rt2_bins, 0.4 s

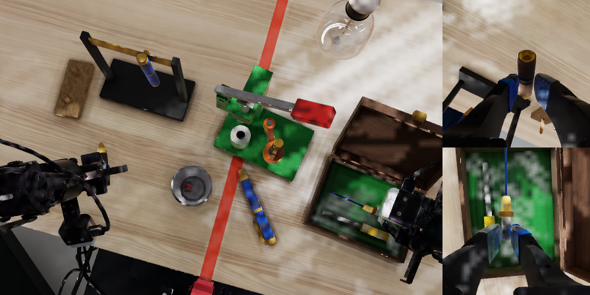R 263 -251 64, 14 47 -87, 98 -17 7, 8. L 210 202 59, 35 -16 -92, -37 88 -29, 15. Camera 135 -21 818, 21 6 -98, 27 -96 0

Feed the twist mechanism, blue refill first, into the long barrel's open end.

0 113 160 137 130 146 113 255 128 120 133 108 123 148 255
